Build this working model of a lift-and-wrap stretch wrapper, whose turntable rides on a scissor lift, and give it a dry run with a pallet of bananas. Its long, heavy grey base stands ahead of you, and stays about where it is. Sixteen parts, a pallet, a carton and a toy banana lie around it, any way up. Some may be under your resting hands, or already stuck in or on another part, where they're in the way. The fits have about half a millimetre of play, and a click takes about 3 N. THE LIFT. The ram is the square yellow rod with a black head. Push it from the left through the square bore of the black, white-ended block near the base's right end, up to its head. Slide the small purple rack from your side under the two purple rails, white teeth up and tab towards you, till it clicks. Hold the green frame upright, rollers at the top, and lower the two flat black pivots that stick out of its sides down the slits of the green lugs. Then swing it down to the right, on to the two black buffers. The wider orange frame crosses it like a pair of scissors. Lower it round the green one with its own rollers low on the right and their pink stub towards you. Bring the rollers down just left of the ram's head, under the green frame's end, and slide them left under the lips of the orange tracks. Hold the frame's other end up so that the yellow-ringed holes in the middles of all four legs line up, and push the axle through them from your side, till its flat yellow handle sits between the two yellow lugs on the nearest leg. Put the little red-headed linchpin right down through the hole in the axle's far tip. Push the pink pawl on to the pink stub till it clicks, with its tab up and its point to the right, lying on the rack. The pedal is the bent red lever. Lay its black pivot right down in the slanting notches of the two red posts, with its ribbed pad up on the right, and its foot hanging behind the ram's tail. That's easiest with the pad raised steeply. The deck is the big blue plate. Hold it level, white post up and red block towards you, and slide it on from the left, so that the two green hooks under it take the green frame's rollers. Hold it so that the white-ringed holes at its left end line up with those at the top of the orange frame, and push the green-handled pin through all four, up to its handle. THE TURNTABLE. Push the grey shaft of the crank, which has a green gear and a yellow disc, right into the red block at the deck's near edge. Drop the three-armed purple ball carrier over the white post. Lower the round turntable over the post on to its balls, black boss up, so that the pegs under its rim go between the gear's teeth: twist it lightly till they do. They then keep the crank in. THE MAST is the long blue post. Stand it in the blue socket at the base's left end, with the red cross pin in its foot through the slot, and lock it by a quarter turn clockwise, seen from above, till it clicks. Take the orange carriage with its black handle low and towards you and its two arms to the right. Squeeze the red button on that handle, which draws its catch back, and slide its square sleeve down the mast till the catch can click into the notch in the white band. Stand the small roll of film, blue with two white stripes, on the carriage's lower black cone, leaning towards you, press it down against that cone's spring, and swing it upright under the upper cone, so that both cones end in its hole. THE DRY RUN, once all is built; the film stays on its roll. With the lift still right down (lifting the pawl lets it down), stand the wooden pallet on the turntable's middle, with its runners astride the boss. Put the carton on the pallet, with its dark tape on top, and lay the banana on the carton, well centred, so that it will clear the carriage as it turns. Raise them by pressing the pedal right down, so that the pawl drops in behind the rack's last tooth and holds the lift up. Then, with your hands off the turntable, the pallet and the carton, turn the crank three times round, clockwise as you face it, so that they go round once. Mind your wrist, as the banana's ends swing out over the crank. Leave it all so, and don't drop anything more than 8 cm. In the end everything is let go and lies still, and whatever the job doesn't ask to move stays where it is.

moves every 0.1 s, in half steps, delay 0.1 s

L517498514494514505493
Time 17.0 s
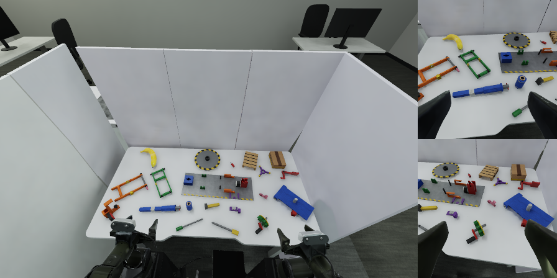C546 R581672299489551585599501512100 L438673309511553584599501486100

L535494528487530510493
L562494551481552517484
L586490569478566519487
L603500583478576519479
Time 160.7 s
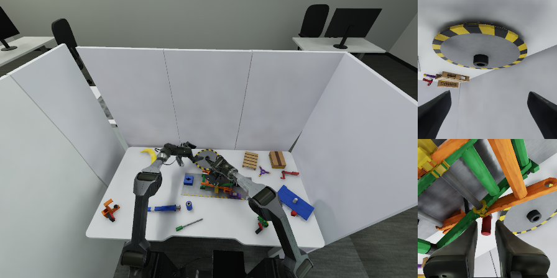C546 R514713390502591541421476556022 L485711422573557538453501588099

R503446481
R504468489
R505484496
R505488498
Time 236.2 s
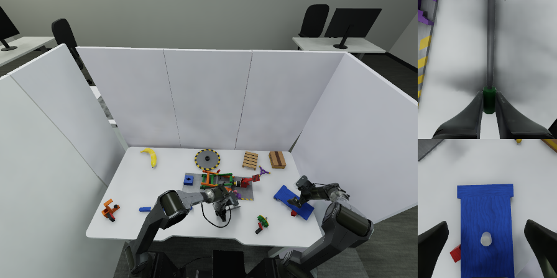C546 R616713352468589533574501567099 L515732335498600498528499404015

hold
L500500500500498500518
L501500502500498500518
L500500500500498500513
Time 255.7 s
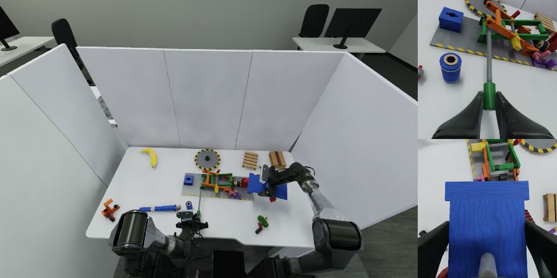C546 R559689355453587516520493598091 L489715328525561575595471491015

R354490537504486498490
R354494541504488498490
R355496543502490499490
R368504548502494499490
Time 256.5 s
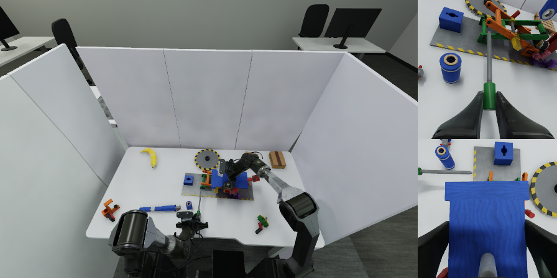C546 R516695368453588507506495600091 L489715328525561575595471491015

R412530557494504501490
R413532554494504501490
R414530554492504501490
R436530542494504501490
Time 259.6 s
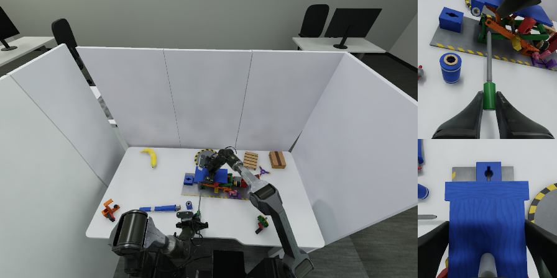C546 R496708380453588502507502600091 L489715328525561575595471491015

R501522506
R501522506
R501520506
R498520505
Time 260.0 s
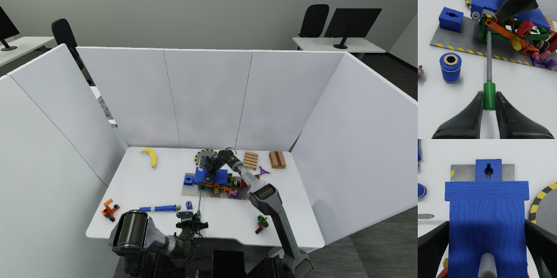C546 R497710380454589502507502600091 L489715328525561575595471491015

R498518505
R498516505
R498516505
R500500500500500500490
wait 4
R499502503
R499502503
R498502505
R498504505
R500504504
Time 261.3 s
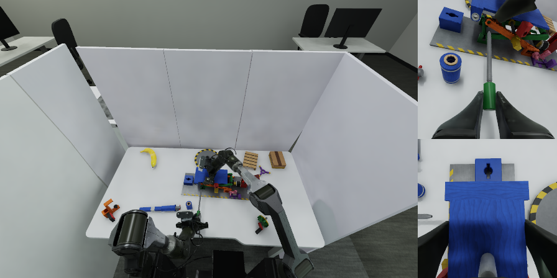C546 R496711380454589502507502600091 L489715328525561575595471491015

R501504502
R501504502
R499504503
R499506503
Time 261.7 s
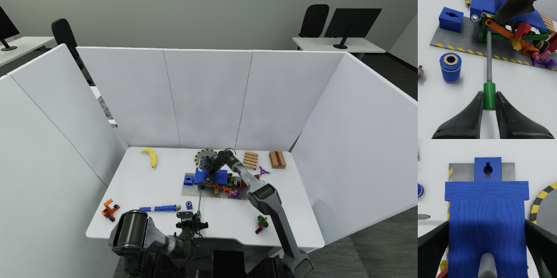C546 R496711380454589502507502600091 L489715328525561575595471491015

R499506503501500502490
R499506503
R499504503
hold
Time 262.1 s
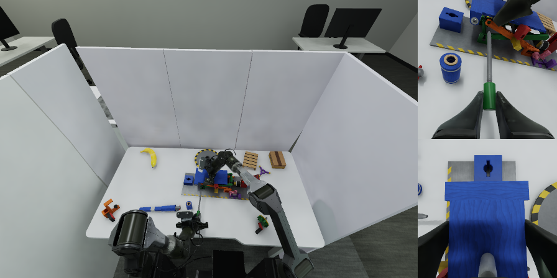C546 R497713380454589502507502600091 L489715328525561575595471491015

hold
hold
hold
hold
hold
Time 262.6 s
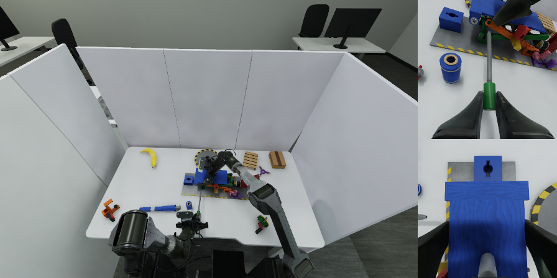C546 R496713380454589502507502600091 L489715328525561575595471491015

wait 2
R504498500
R507500501
R512498501
R516496502503502501490
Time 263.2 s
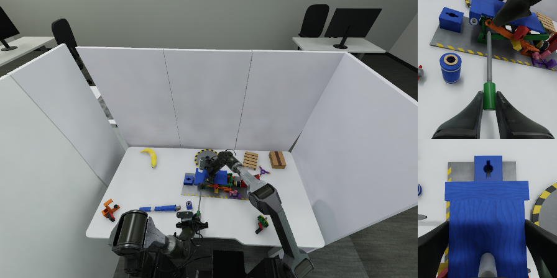C546 R496713380453588501507502600091 L489715328525561575595471491015

R520496500
R522498501
R518498501
R520498500
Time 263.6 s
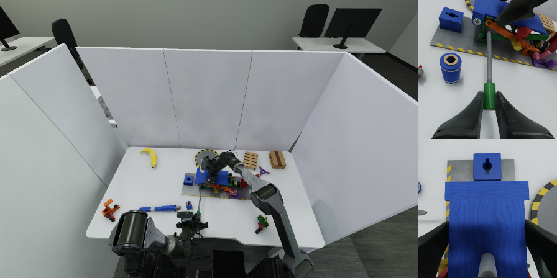C546 R498713380452588503508501600091 L489715328525561575595471491015

R522498499
R518498501
R518498501
R520498500
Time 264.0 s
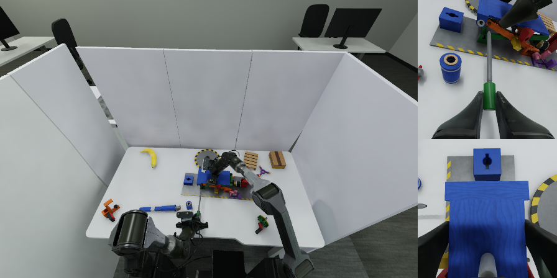C546 R500713380453588503508501600091 L489715328525561575595471491015

R515496500
R516496502
R520498500
R522500501
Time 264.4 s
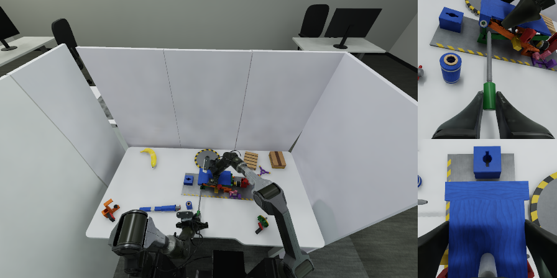C546 R502713380452588503508501600091 L489715328525561575595471491015

R522500501
R513500501
R507500501
R505498502
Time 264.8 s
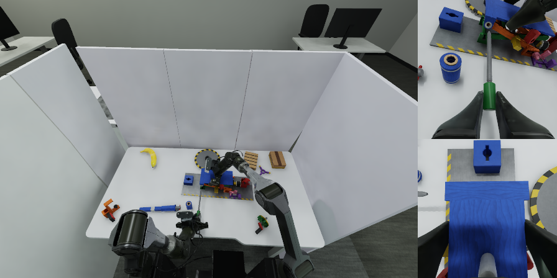C546 R504713380453588503507501600091 L489715328525561575595471491015

R505498502
R504498500
R503498501
hold
hold
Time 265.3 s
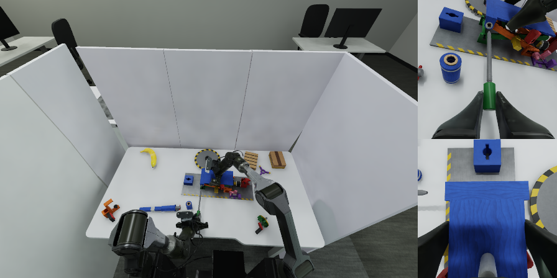C546 R505713380453588503507501600091 L489715328525561575595471491015

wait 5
L501502506
L502504514
L501504522
L505506522
L507508515
L508508514
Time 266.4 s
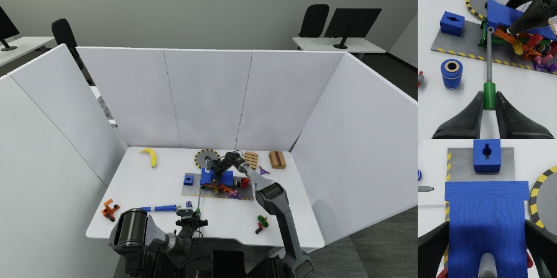C546 R505713380453588503507501600091 L488715331524560576596472492015

L508508514
L510508513
L511508510
L511506510
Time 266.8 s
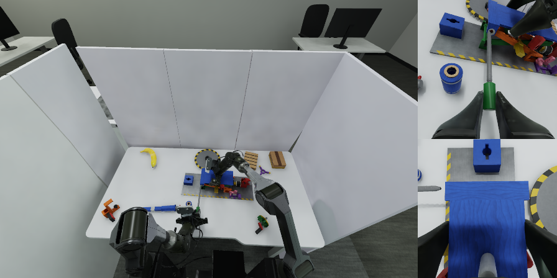C546 R505713380453588503507501600091 L488715333524560576596472492015

L510506507
L509506505
L510506502
L509506500
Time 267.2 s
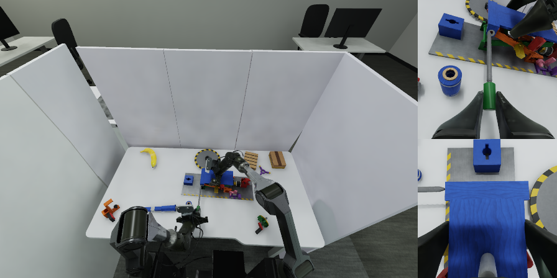C546 R505713380453588503507501600091 L488716334524560576596472492015

L509506500
L507506501
L506504499
L504504500
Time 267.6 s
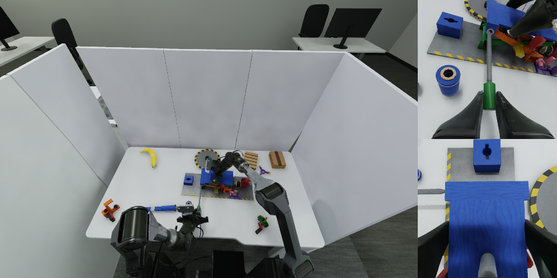C546 R505713380453588503507501600091 L489716334525561576596472491015

hold
hold
hold
hold
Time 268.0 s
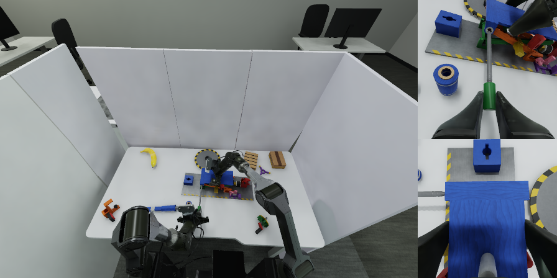C546 R505713380453588503507501600091 L490716334525561575595472491015

L500498504
L501498508
L501498513
L502498514
L502500510
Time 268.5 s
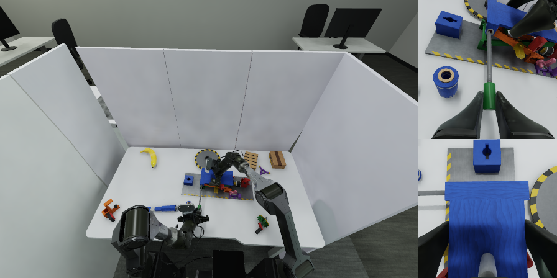C546 R505713380453588503507501600091 L490716336525561575595471492015

L501500513
L500500515
L500500511
L501498513
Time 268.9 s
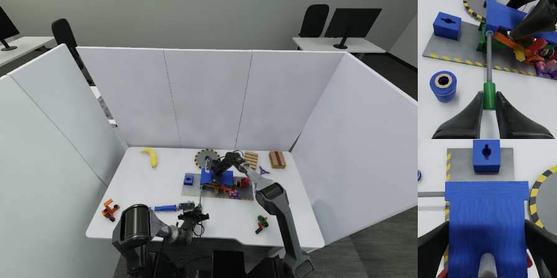C546 R505713380453588503508501600091 L490716338525561575595471492015

L500498515
L499498518
L499498518
L499498518
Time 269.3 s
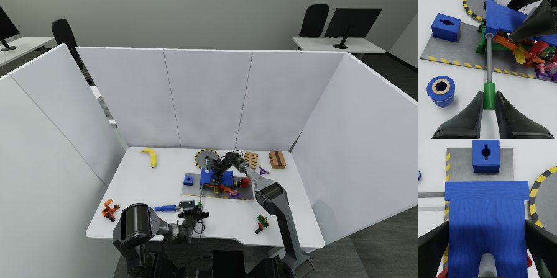C546 R505713380453588503508501600091 L490716340525561575595471492015

L499498518
L499498518
L500498520
L499498518
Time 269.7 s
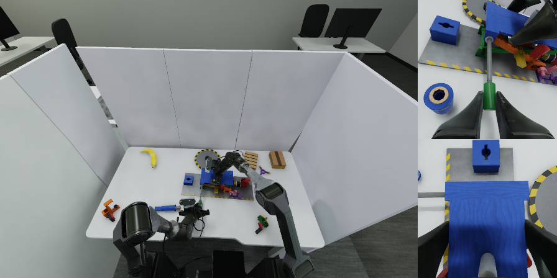C546 R505713380453588503508500600091 L491716342525561575595470492015

L499498518
L499498518
L499498518
L500498520
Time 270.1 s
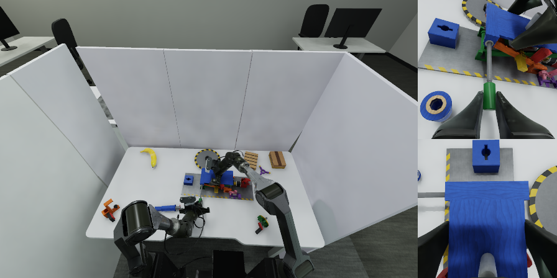C546 R505713380453588503508500600091 L491716345525562575595471492015

L500498520
L499498518
L499500518
L500498520
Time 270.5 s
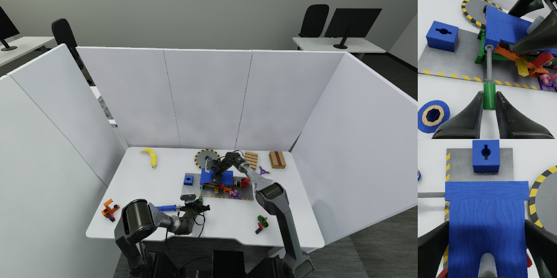C546 R505713380453588503508500600091 L491716348525562575595471492015

L499498518
L499498518
L499498518
L499498518
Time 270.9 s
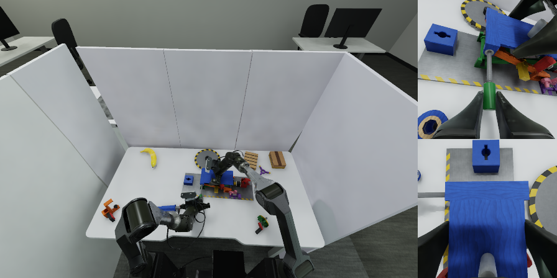C546 R505713380453588503508500600091 L491716350525562575595470492015

L499498518
L500498520
L499498518
L499498518
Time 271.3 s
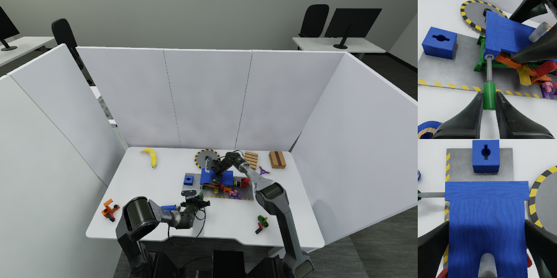C546 R505713380453588503508500600091 L491716353525562574595470492015

L501498517
L499498513
L499500507
hold
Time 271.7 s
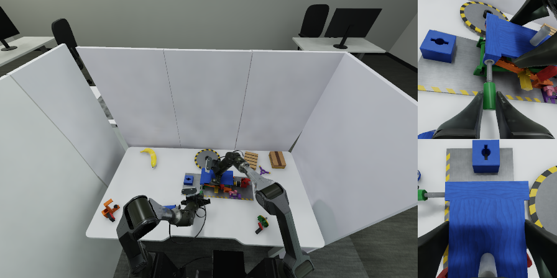C546 R505713380453588503508500600091 L491716355525562574595470492015

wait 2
L499498507
L499498513
L499498513
L499498513
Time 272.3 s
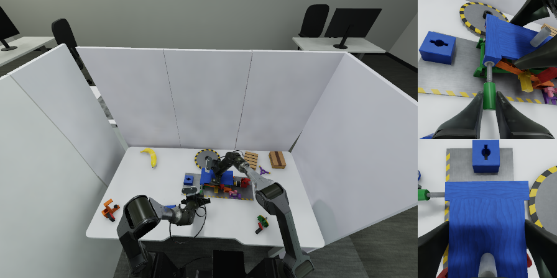C546 R505713380453588503508500600091 L491716356525562575595471492015

L500498515
L501498513
L499498513503500501490
L500498515
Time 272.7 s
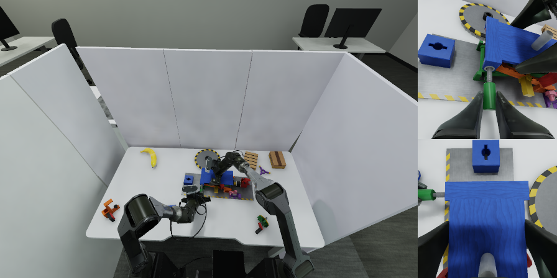C546 R505713380453588503508500600091 L492716358525562575595471492015

L499498513
L499498513
L500498515
L501498513
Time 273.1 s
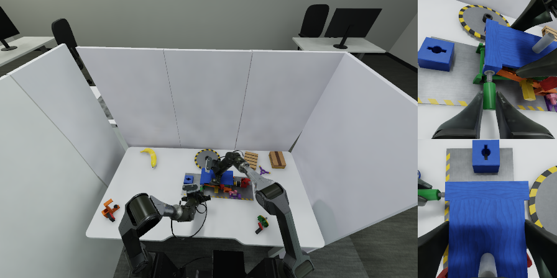C546 R505713380453588503508500600091 L492716360525561575595471491015

L499498513
L500498515
L499498513
L500498515
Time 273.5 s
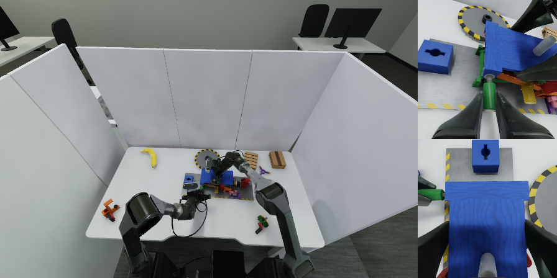C546 R505713380453588503508500600091 L492716362525561575595471491015

L499498518
L499498518
L499498518
L499498513
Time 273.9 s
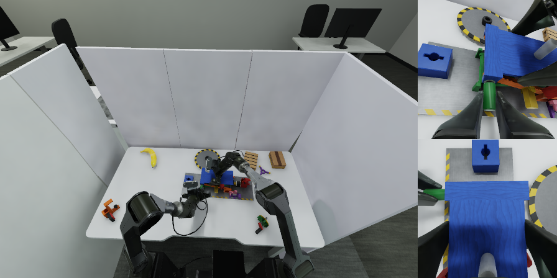C546 R505713380453588503508500600091 L492716364525561575596472491015

L499498507
L499498507
L499498507
L499498507
L499498507
L499498507
L499498507
R500498500500500500514 L499498507501498497514
R500498500500500500510 L499498507501498497512
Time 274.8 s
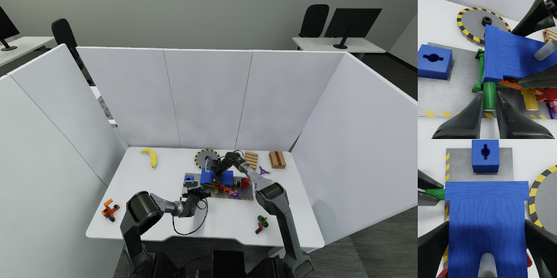C546 R505713380453588503508500600092 L492716364525561575596472491016

R500498500500500500507 L499498507500498500508
L502498504
hold
hold
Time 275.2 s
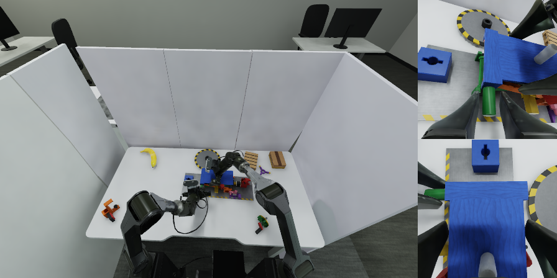C546 R505713380453588503508500600099 L492716366525561575595472491026

R515474500 L495490480
R529448496 L492478467
R545432484491514495500 L486464449
R558430474485528491500 L482456440
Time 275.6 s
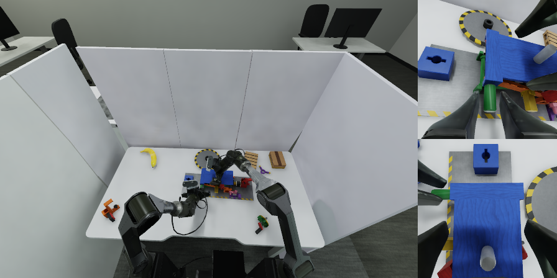C546 R507707380452588504508500600099 L491714363524561575596472492026

R565452455473552484500 L484462444
R570472440467568480500 L485468452
R570486431463582477500 L491482469
R571490429465586476500 L494490483
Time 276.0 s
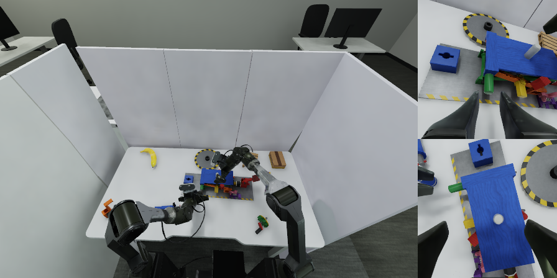C546 R516697374459591506535510593099 L489708356524561576596472492026

R568490428471588478494 L498496490
R566490427475588478494 L499498492
R568492428479590479491 L499498492
R568494428482590480494 L499498494
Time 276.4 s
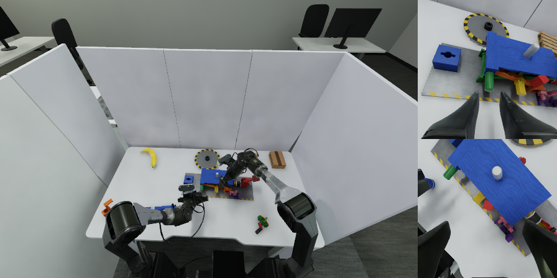C546 R527693362472596507576517563093 L489707355524561575596472493026

R572500426487592480494 L500498496
R572504426491592480500
R574510425495592478494
R574512425497592479495
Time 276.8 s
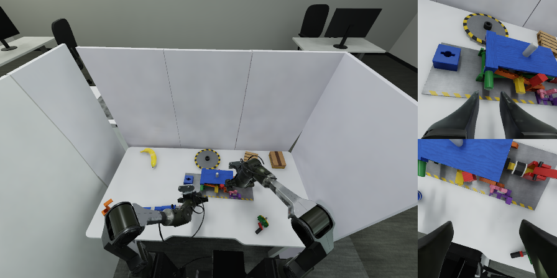C546 R537691349487598511598511517085 L489707354524561575596472492026

R574524425499592478493
R575532427503592477495
R576558429501588469500
R575576432500586461500
